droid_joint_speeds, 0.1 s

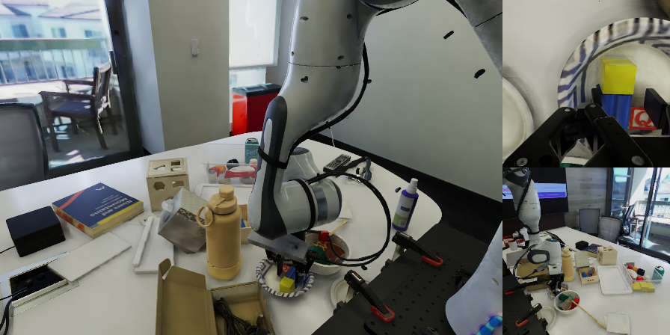R joints 21 41 -2 -142 40 178 51, 382 70 42, -7 -3 -100, 95 32 -7, 47. Camera 31 519 634, 67 -59 -46, -65 -76 3

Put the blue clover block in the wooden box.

[0.00, 0.00, 0.00, 0.00, 0.00, 0.00, -0.01, 0.47]
